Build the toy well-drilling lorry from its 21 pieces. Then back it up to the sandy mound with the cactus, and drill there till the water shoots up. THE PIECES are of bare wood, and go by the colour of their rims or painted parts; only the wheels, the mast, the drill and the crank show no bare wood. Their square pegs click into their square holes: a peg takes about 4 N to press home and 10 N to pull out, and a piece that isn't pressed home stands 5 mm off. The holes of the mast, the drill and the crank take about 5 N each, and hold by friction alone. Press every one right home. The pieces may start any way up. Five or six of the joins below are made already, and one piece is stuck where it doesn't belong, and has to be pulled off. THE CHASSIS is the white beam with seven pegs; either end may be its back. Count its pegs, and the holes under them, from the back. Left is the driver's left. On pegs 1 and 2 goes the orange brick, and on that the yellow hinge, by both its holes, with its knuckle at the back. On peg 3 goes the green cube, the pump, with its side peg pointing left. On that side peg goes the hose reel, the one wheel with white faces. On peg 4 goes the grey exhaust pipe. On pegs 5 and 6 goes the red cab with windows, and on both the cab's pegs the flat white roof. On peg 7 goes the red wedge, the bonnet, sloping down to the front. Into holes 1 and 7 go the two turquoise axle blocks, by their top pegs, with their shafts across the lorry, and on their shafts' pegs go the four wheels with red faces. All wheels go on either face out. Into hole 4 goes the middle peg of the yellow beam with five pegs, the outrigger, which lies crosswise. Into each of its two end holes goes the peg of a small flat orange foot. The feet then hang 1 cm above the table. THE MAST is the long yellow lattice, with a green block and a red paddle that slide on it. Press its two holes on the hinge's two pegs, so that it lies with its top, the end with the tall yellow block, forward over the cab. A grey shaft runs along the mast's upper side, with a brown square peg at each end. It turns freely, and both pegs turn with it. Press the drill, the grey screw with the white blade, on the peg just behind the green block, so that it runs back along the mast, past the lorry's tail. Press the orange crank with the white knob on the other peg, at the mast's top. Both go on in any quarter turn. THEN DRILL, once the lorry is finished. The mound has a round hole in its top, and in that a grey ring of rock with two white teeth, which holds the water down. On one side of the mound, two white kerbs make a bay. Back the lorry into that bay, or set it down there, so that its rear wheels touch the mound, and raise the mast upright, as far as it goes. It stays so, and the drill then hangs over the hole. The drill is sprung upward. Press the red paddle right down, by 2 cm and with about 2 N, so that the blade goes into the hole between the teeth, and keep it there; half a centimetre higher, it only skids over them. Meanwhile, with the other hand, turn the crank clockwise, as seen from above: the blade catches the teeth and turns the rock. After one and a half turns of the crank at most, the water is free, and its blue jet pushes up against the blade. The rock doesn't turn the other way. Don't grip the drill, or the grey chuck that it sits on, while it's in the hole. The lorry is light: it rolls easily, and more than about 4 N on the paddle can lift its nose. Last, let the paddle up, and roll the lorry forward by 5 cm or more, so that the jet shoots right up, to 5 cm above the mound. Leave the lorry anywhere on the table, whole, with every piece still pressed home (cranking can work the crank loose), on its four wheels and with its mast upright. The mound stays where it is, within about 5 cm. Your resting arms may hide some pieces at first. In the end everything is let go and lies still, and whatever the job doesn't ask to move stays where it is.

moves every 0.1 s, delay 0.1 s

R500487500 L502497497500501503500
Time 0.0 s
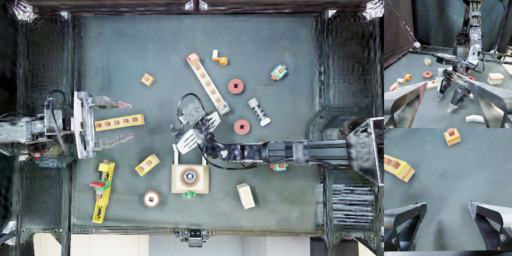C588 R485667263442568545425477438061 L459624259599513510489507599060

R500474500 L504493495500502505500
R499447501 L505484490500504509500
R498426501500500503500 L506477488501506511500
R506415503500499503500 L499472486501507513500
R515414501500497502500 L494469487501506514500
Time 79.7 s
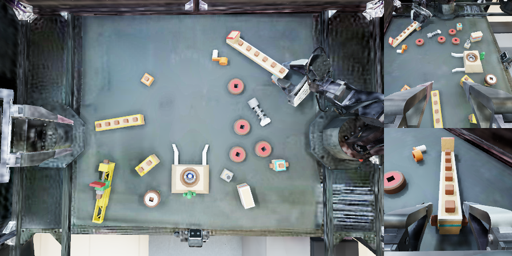C588 R564665301437554556434502425043 L437601250578562497504500600043

R512478498494507504500
R509479510488516508508
R506481522483523510508
R500481531481527513505
R496482532481527515500
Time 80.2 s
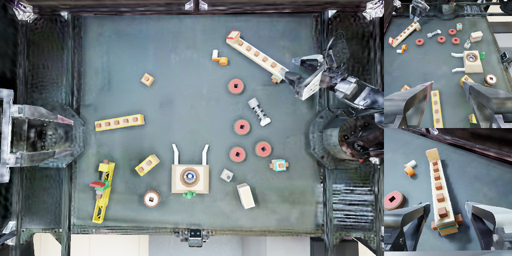C588 R567657303444557560420481443051 L437601250578562497504500600043

R492483531481527516500
R491485530481527517500
R490486528481527517500
R489486526481527518500
R488487523481527518500
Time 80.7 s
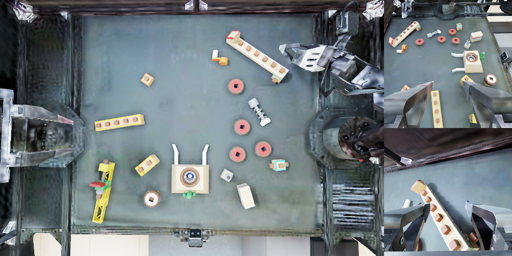C588 R565652315455563563415448491051 L437601250578562497504500600043

R487488521481527518500
R486490518480527518500
R486491517481527517500
R485494514481526516500
R485497512481526515500
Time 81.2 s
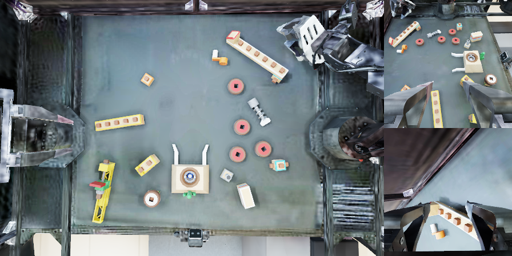C588 R560649322463572559441432545051 L437601250578562497504500600043

R484499510481526515500
R483501509481526515500
R483503507481527514500
R482505505480527514500
R481506503480528513500
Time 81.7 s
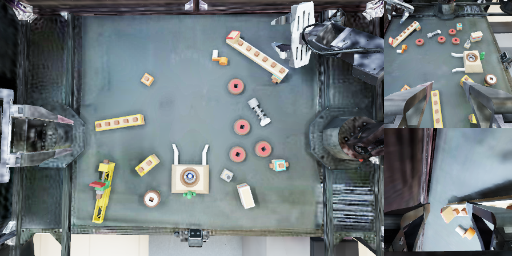C588 R554652324469581550485444582051 L437601250578562497504500600043

R481507501479528513500
R481508500480528512500
R480508500480529511500
R480508498480529510500
R479509496480528509500
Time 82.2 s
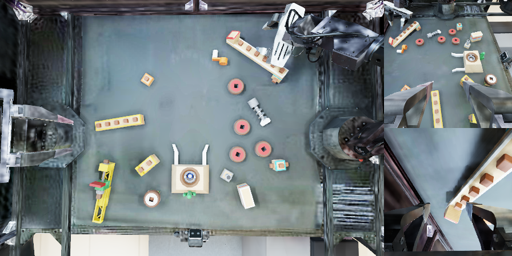C588 R547658323472589535534475590051 L437601250578562497504500600043

R481509496482525508500
R483509496484522506500
R487512499490514504500
R491515502495507502500
R493508503499503501500
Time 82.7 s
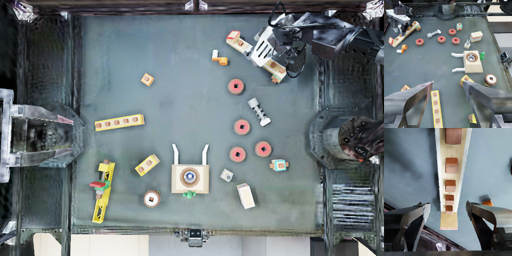C588 R541665321474594522564499577051 L437601250578562497504500600043

R495500504
R496495504
R497494504
R497494503
R497494503
R497493504
R497494503
R497494503
R497494503
R497493503
R497493503
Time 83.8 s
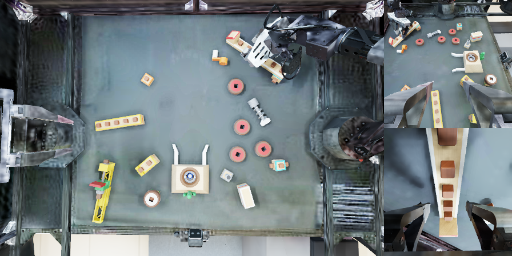C588 R540667321474594522565500576051 L437601250578562497504500600043

R497494503
R498495502
R498495502
R498495502
R498495502
R498495502
R499495502
R499497501
R499497501
R499497501
R499496501
R500497500
R499496501
R499497501
R499497501
R499497501
R500498501
R500497500
R498503502
R497510502
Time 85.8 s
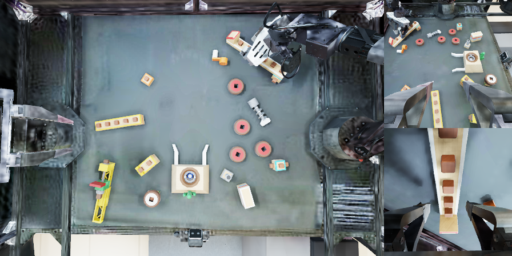C588 R539667322474594522565500576051 L437601250578562497504500600043

R496515503501499501500
R496517503
R497512501
R501507499
R501505497499499500487
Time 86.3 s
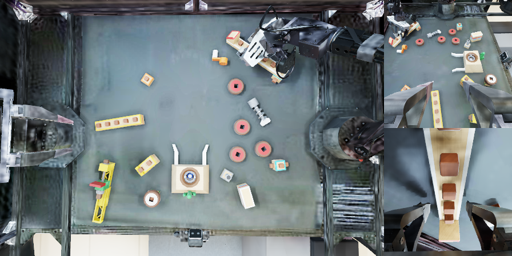C588 R538671324473593523565500576051 L437601250578562497504500600043

R502505498499500500487
R503505498499500499460
R503504498499499499461
R502502498500499499470
R503503498500499499470
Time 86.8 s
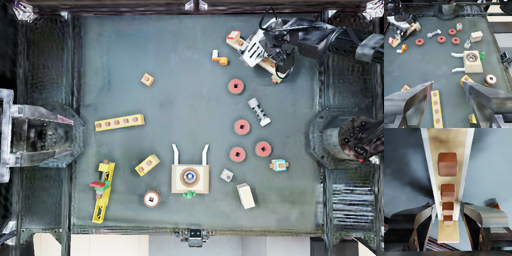C588 R537672324472593523565501576031 L437601250578562497504500600043

R503504498499500499470
R504504498
R503504498
R503503498
R503504498
R503504498
R503503498
R503504498
R503503498
R503503498
R503504498
R503503498
R503503498
R503503498
R503503498
R503503498
R502502498
R502502498
R502502498
R503503498
R502503498
R502502498
R502502498
R503503498
R502502498
R501489497500499499490
R499474496500497499490
R496462477499484497490
R492455462499472495490
R493455450498465495490
R494456446498462495490
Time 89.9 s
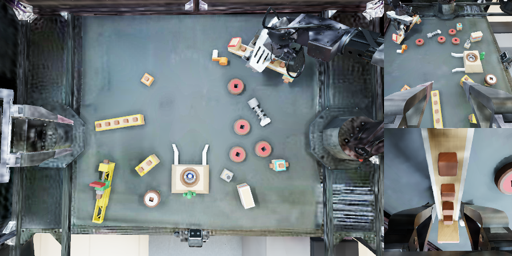C588 R538662313475596513546500589031 L437601250578562497504500600043

R499460445497462496490
R502464444496462497490
R505469445496462499490
R507473445496461500490
R511481446495461500490
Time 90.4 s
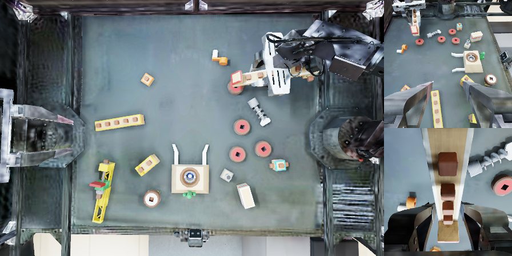C588 R539648289479597493488504599031 L437601250578562497504500600043

R514488446494461500490
R517494448494462502490
R518498449494462503490
R520504451493462504490
R521508451493462504490
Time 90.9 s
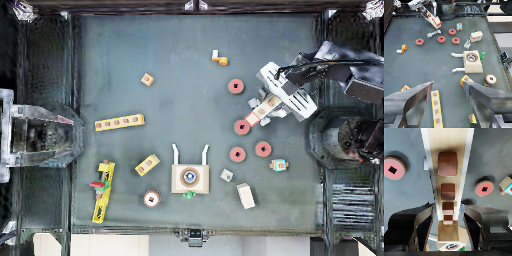C588 R545645266487595473433511573031 L437601250578562497504500600043

R523512452492462506490
R524514453491463507490
R526515456490464507490
R527515457490465508490
R526515463491469508490
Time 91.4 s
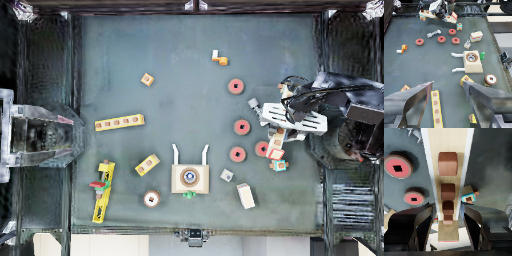C588 R556651246498590457403508521031 L437601250578562497504500600043

R524515468491473508490
R515519480495484505490
R508523490497493502490
R502517496
R501509498
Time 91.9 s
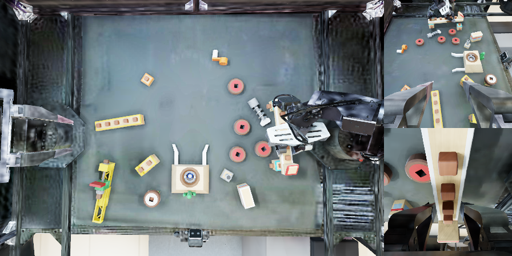C588 R563658236505586449400500491031 L437601250578562497504500600043

R501503499
R501502499
R501502499
hold
hold
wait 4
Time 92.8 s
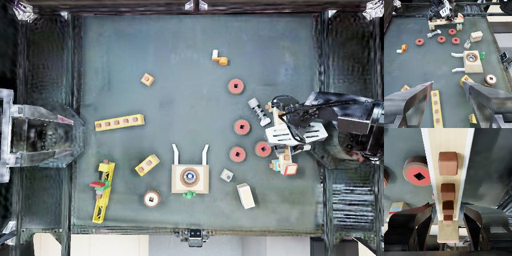C588 R563660236505586449400500491031 L437601250578562497504500600043

hold
R500503500
R499505501
R499507501
R499508502
R499505502
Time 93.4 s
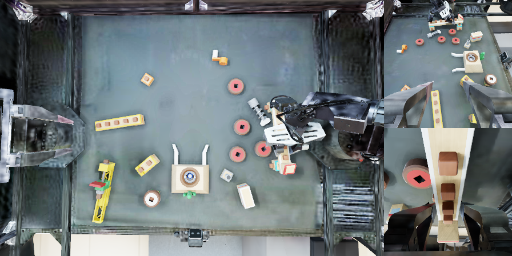C588 R563661236505586448400500490031 L437601250578562497504500600043

R499502501
hold
R500501501
hold
R500501501
hold
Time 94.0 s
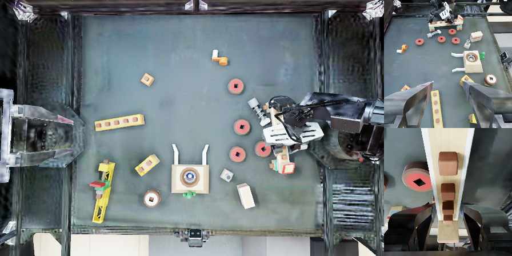C588 R563663236505586449400500490031 L437601250578562497504500600043

hold
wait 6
R499500501500501501490
hold
hold
hold
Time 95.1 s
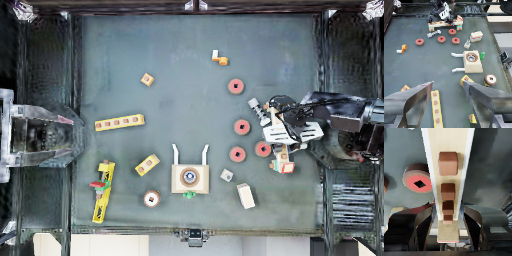C588 R563663237505586448400500491031 L437601250578562497504500600043

hold
hold
R500500499
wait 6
R500501500
R500502500
R499503500
R500504500
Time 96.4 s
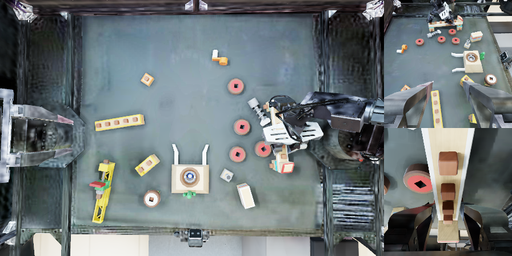C588 R562663237504586449400499492031 L437601250578562497504500600043

R500504500
R501506500
R502506502502499499490
R503507503503498498490
R505508505503498498490
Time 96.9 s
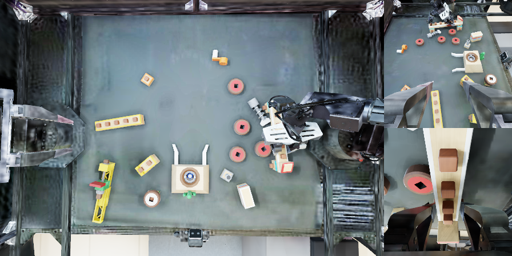C588 R562664237504586449400499491031 L437601250578562497504500600043

R505509505504497498490
R504505503502499498490
R504504502
R503504502
R503504502
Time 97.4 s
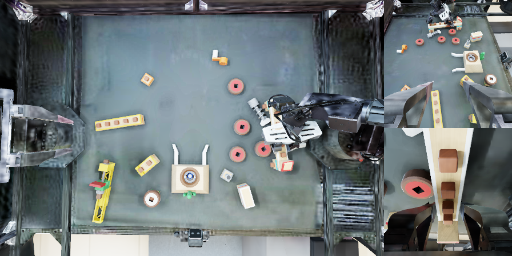C588 R563665238505587451401499489031 L437601250578562497504500600043

R503504502
R503503502
R504504502
R503503501
R502503501
R502502501
R502503501
R503503501
R503503500
R502502501
R502502501
R502502502
R502502501
R502502501
R504504503502499499490
R506506504503497498490
R507507506503497498490
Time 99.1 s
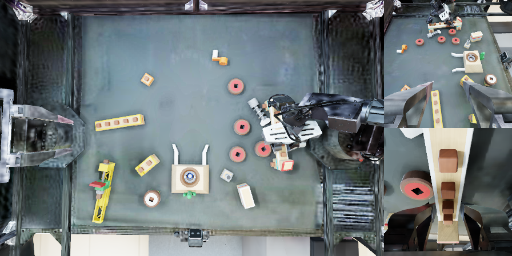C588 R564666238506588452401500488031 L437601250578562497504500600043

R507507506503497498490
R506506508503497497490
R508507509502497495490
R506507507501497498490
R503507505500498501490
R505506505504498500490
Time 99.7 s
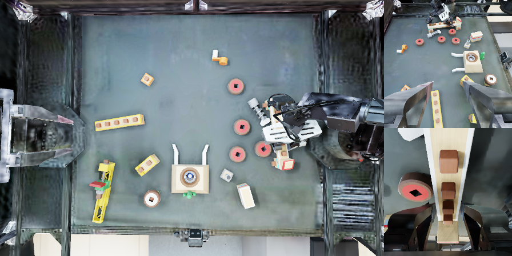C588 R564666239507587452401500487031 L437601250578562497504500600043

R509505504507499497490
R506505503506499499490
R503505502502498502490
R503505503500498500490
R505506504500499497490
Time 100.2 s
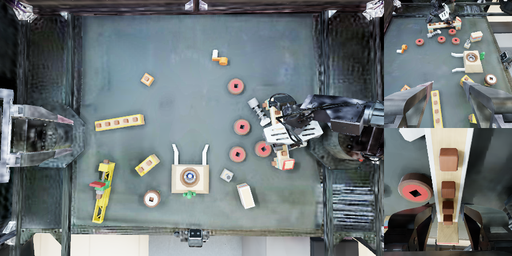C588 R564666239505589455401499487031 L437601250578562497504500600043

R501503502499500497490
R499501498498501498490
R498499497497502499490
R497497495497502499490
R497497497
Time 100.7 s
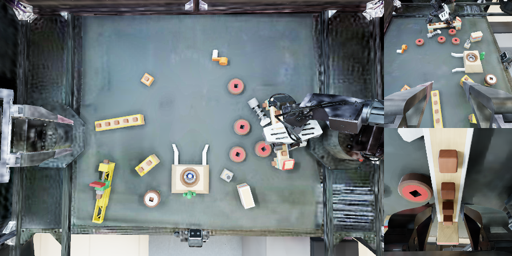C588 R564666239506588453401500488031 L437601250578562497504500600043

R497497497
R496498498
R497498498
R497498498
R497498499
R497498499
R497498499
R497498498
R497498499
R497498499
R497498499
R496498499
R497498499
R499499499
R499500499
R499490500
R499479500
R497462501500498501490
